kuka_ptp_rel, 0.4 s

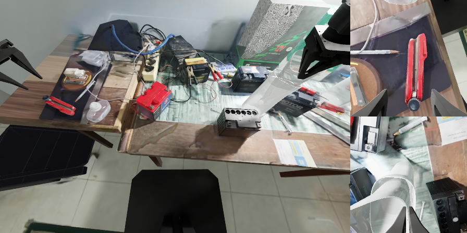R joints 36 137 -18 -108 82 -32 -57, 462 -318 204, -6 -12 -99, -94 34 1, 3. L joints 105 -66 -116 78 -40 -75 76, 490 453 141, -18 -44 -88, -93 36 1, 45. Torso joints 112. Base. Camera 217 26 414, 49 -3 -87, -1 -100 2

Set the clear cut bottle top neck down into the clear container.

R: PTP_REL {A1 1.47, A2 -0.17, A3 -0.18, A4 -0.54, A5 1.16, A6 1.45, A7 0.95}
R: GRIP(0.0)
L: GRIP(45.6)
